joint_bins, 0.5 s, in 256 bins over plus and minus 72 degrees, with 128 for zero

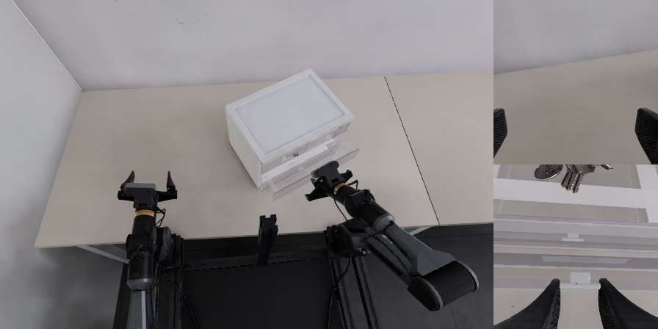R joints 28 43 -6 4 12 -11, 185 -226 103, 66 25 -71, 44 -89 9, 29. L joints 0 1 0 2 16 8, 184 308 198, 98 6 -21, 3 -98 -18, 99. Camera -189 18 968, 46 -1 -89, -5 -100 -2

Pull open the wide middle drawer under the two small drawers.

128 127 128 128 129 128 0 128 128 128 128 128 128 255
